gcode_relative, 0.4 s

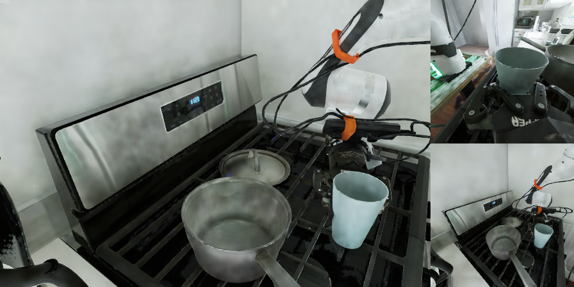R 360 -77 123, -32 89 -33, 94 33 -1, 72. Camera 334 387 502, 52 -72 -47, -82 -57 -4

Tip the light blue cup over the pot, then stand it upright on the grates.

G91 G1 X0.1 Y0.0 Z0.0 A-0.2 B-0.1 C0.3 S32.8
